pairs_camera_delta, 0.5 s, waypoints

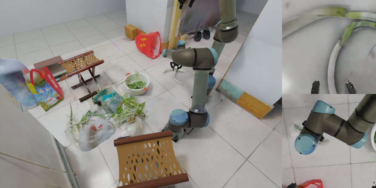R 315 -617 977, -10 52 85, -87 38 -33, 87. L 372 -259 1482, 0 67 74, 97 18 -16, 32. Camera 1014, 0 -67 -74

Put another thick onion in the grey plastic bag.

R: position x=+0 y=+0 z=+0 grip=+1 | L: position x=+1 y=+45 z=+52 rotation rx=+0.1 ry=+0.0 rz=+0.0 grip=-1
